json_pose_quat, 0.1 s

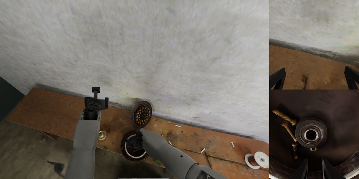R 385 18 42, 0 1 -100, 99 12 0, 23. L 595 294 333, 78 9 -62, 1 -99 -13, 89. Base. Camera 162 59 1063, 57 0 -82, 0 -100 -1
{"right": {"position": [0.385, 0.018, 0.042], "rotation": [0.003, -0.662, -0.749, -0.001], "gripper": 0.023}, "left": {"position": [0.595, 0.294, 0.333], "rotation": [0.060, -0.899, 0.024, -0.433], "gripper": 0.089}, "base": [0.000, 0.000, 0.000]}

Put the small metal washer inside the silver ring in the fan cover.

{"right": {"position": [0.386, 0.018, 0.042], "rotation": [0.003, -0.662, -0.750, -0.001], "gripper": 0.024}}
